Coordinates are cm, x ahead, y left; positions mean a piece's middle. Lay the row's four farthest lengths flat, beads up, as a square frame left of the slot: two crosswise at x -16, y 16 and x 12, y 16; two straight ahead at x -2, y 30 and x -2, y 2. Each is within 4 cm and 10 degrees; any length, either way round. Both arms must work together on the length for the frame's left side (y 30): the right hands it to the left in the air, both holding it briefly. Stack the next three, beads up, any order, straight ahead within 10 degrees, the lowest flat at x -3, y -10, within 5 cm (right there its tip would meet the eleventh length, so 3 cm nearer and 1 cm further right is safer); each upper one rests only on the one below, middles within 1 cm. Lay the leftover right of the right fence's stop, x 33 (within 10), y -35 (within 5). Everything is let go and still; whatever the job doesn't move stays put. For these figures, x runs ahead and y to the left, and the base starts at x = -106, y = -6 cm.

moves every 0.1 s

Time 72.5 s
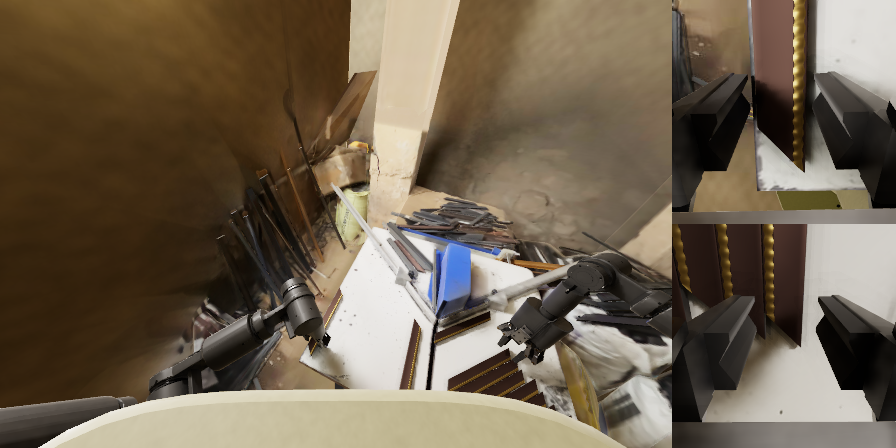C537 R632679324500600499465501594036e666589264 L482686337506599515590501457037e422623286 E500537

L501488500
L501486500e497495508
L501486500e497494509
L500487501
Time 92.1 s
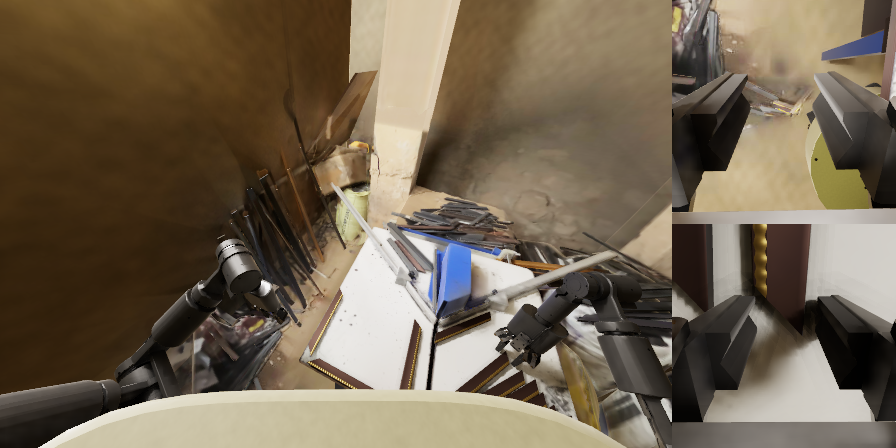C537 R634687324501600499453501588036e639626260 L450667346507599516590501457038e405622291 E500537

R489501492
R488501493
R488501493
R488502493
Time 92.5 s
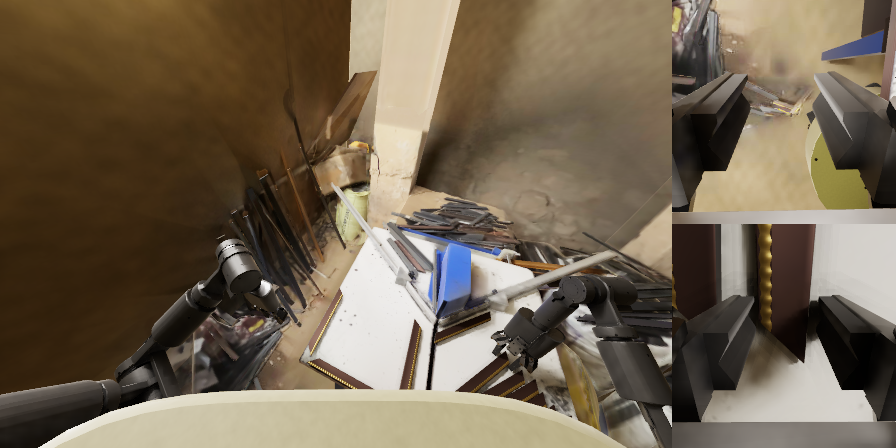C537 R629687321501600499453501588037e638627258 L450667346507599516591501457038e405622291 E500537

R488502492
R490501494
R495501497500500500482
R499500499500500500482
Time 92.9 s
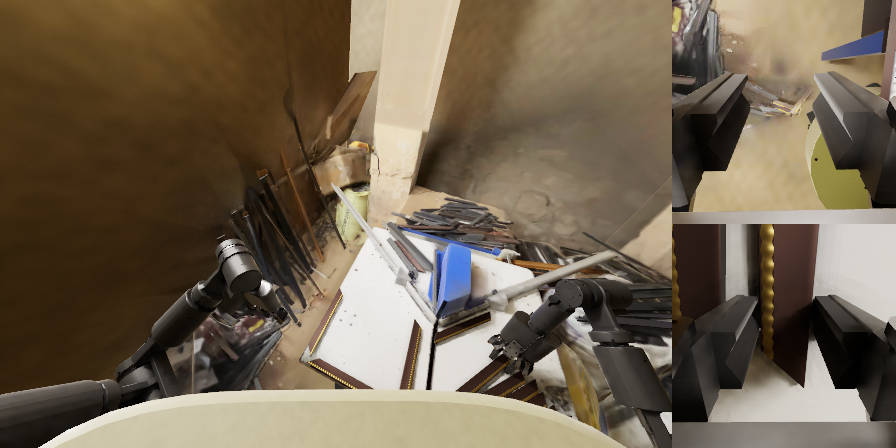C537 R626687319501600499453501588030e637628257 L450667346507599516591501457038e405622291 E500537

R500500500500500500487
R500500500500500500492
R500500500500500500492
R500500500500500500491
R500494500
R500488501
